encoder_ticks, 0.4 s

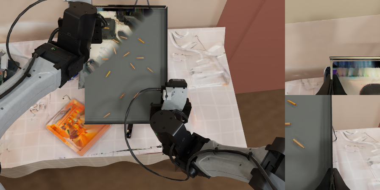R joints 52 96 32 39 48 21, 330 -87 108, 96 3 -28, 2 -100 -4, 2. L joints -28 105 79 -7 -27 -13, 499 136 194, 87 5 -49, 3 -100 -5, 2. Camera 4 -4 859, 38 -2 -93, -1 -100 2
2645,3135,2416,2487,2593,2289,2,1732,3241,2947,1969,1743,1899,2

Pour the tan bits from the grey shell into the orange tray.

2661,3184,2367,2662,2652,2223,0,1712,3206,2884,2056,1741,1925,0
